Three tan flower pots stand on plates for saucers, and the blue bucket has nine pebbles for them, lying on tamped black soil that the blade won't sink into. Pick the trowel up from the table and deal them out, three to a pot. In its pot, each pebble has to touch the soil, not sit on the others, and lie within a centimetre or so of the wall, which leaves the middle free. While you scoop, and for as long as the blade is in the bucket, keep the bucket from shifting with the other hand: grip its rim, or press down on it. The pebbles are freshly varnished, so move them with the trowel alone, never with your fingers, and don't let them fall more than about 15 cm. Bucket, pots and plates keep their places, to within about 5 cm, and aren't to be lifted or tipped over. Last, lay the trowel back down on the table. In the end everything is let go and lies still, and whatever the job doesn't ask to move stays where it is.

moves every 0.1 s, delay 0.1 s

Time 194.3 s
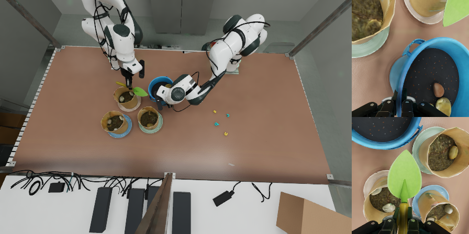C572 R427692364482596478512480403017e386595482 L482723357474590536472458586009e588632407

R534485513496504504490
R536484512496504504490
R537485512496504505490
R542485514496505505490
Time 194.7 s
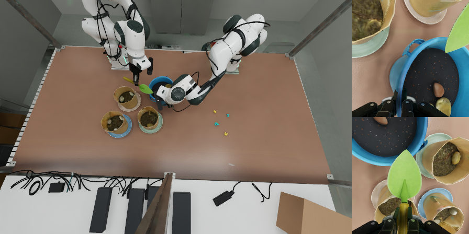C572 R436692371478595478506479403017e388595483 L482723357474590536472458586009e588632407

R536486508497504504490
R539489508498504503490e499497470
R539491506499504502490
R541493506500504501490
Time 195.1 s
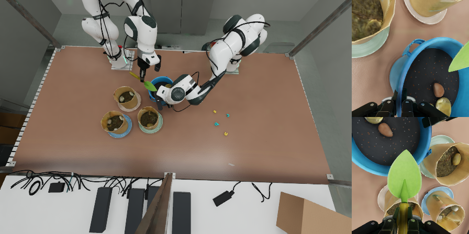C572 R445691377471592475502474403017e390596483 L482723357474590536472458586009e588632407

R538493503
R535492501501502498490
R531491498501502498490
R528491498e484497445
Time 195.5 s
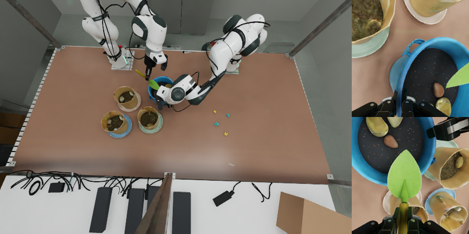C572 R452692381468591475499473404017e390595476 L482723357474590536472458586009e588632407

R527491498501501498490
R526490498502501497490
R525491498502501496490
R525491498502501496490
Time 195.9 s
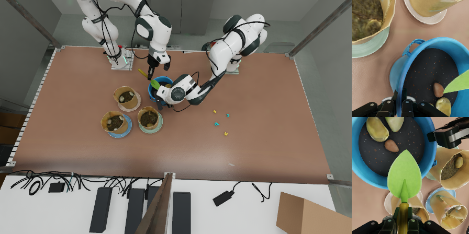C572 R455693383465590475497472404017e387595467 L482723357474590536472458586009e588632407

R524491498502500497490e482506445
R524490499501500497490
R522490498501500496490
R518490495501500496490
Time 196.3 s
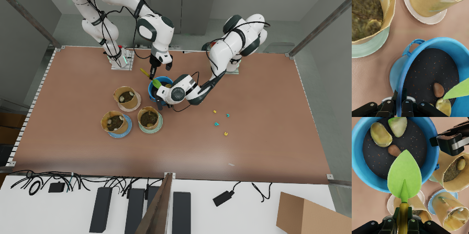C572 R458694384465591476496473404017e384595458 L482723357474590536472458586009e588632407

R514488492e493505474
R512487491e493504477
R512487492
R512487492
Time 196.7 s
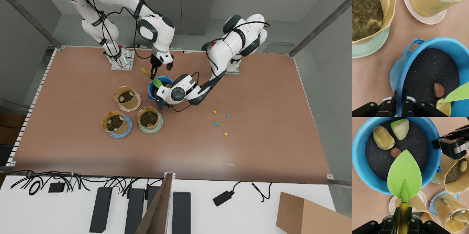C572 R460694385466591477496474404017e383595455 L482723357474590536472458586009e588632407

R511489492
R507494494
R504499497
R501502500
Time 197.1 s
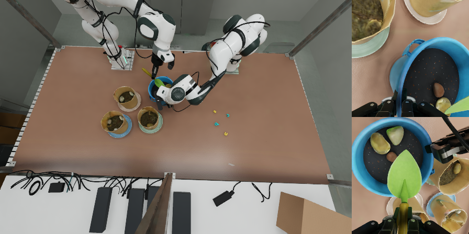C572 R462690382468592476495473404017e382596451 L482723357474590536472458586009e588632407

R500502502
R499501502
R499499502
R498499501
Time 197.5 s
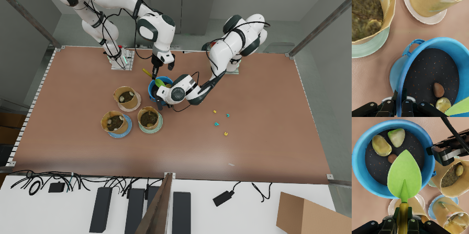C572 R463691382469592478495475403017e381596449 L482723357474590536472458586009e588632407

R498499500
R497500499
R497500499
R497500499
R497500499
R497500499
R497500499
R497499499
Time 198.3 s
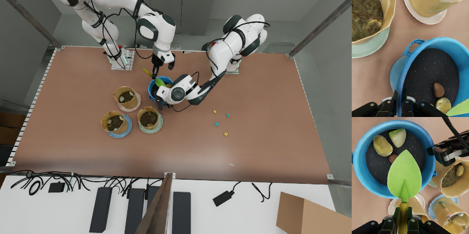C572 R463691383469592478495475403017e381596449 L482723357474590536472458586009e588632407

R498499498
hold
hold
hold
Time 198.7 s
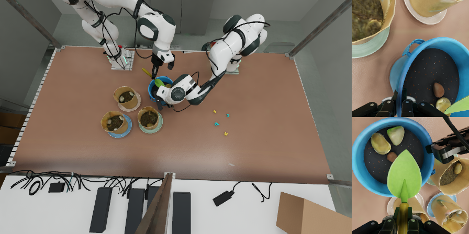C572 R462691382467591476495473404017e381596450 L482723357474590536472458586009e588632407

R502501501
R502502501
R502502501
R503506501
R503510500501500500490
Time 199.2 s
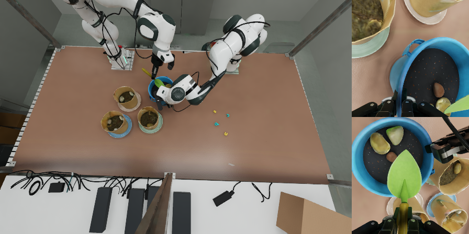C572 R462691382467591476495473404017e382596451 L482723357474590536472458586009e588632407

R503519500501500501490
R505527499501500502490
R507534500
R509539502504500501490
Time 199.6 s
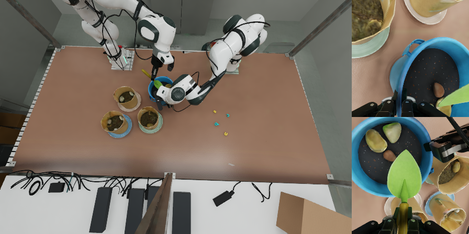C572 R461693381465590474496471405017e382597449 L482723357474590536472458586009e588632407

R510539503505500500490
R510536503505500500490
R510529504505501501490
R509522504504501502490
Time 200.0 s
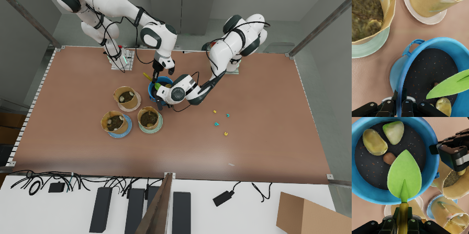C572 R461701381464590475497472404017e382599442 L482723357474590536472458586009e588632407

R509515504503502504490
R509509504503502505490
R514505503503502505490
R518505503504502504490
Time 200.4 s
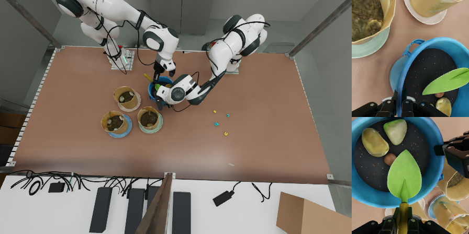C572 R461704381461589475497472404017e384601438 L482723357474590536472458586009e588632407

R522507503504502502490
R525509504504502501490
R523515505502502496490
R520518507500501493490
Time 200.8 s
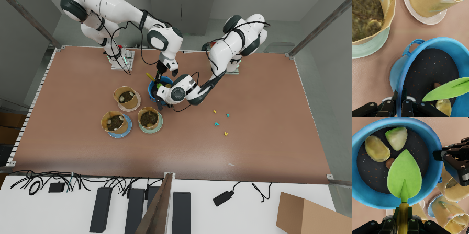C572 R466703382459588476497472404017e387603435 L482723357474590536472458586009e588632407

R514518506500501493490
R510518507499500493490
R507517507498500492490
R507518508497500490490
